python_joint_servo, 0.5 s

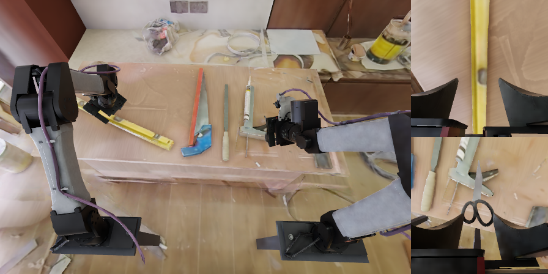R joints 11 96 33 14 -1 -2, 338 -244 128, 64 14 -76, 23 -97 1, 62. L joints 8 138 89 -20 -30 -51, 471 439 72, 23 54 -81, 91 -41 -1, 87. Camera -29 2 759, 49 2 -87, 2 -100 -1
right.servo_j([0.189, 1.680, 0.572, 0.247, -0.021, -0.036])
right.gripper.move(0.062)
left.servo_j([0.141, 2.407, 1.551, -0.353, -0.527, -0.897])
left.gripper.move(0.087)

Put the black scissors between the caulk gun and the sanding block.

right.servo_j([-0.213, 1.926, 0.359, 0.734, -0.140, -0.151])
right.gripper.move(0.021)
